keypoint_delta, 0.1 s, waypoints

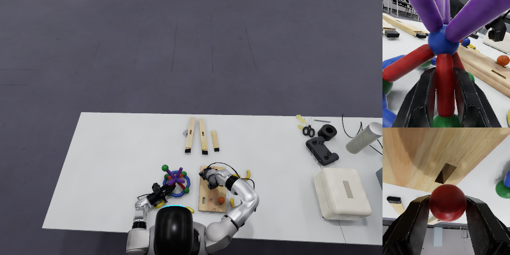R 71 1121 443, -19 87 46, -93 -1 -35, 33. L -90 1132 379, 83 -1 56, 53 -33 -78, 17. Camera 1184, 0 84 54, 100 0 0

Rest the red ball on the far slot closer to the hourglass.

R500508503470497491532499515 L501499499489507515507496489
